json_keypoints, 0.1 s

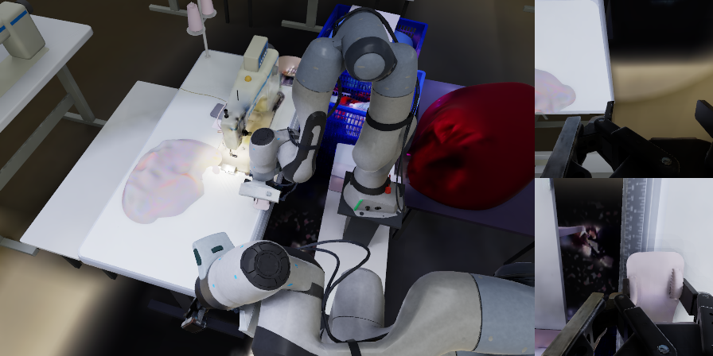R 352 -155 17, 0 4 -100, 100 7 0, 55. L 349 335 394, 46 -1 -89, 1 100 0, 88. Camera 136 519 1184, 16 -55 -82, -96 -28 0
{"right": {"points": [352.2, -159.9, 137.0, 314.8, -157.5, 17.0, 389.7, -152.6, 17.2]}, "left": {"points": [293.8, 335.9, 500.7, 350.0, 388.6, 394.1, 348.7, 280.9, 394.5]}}

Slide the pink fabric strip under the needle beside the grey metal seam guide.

{"right": {"points": [346.1, -167.8, 146.5, 317.1, -169.9, 26.3, 376.9, -165.4, 26.7]}}
